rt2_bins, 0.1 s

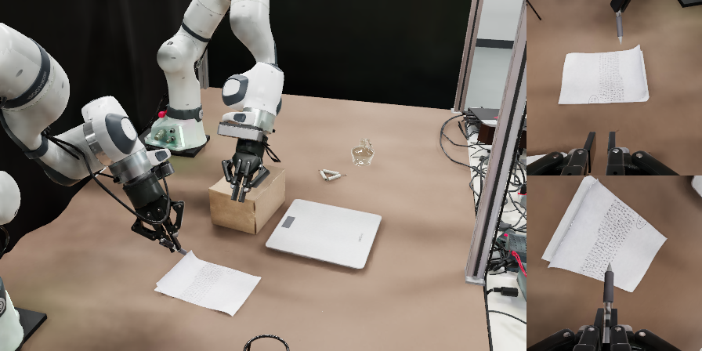R 307 -259 145, 48 -10 -87, 83 37 41, 9. L 379 -19 149, -9 -57 -82, -98 19 -3, 18. Camera 779 -1181 852, -24 85 -46, 96 28 0

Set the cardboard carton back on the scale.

0 129 128 128 131 130 127 254 128 134 129 128 128 128 207
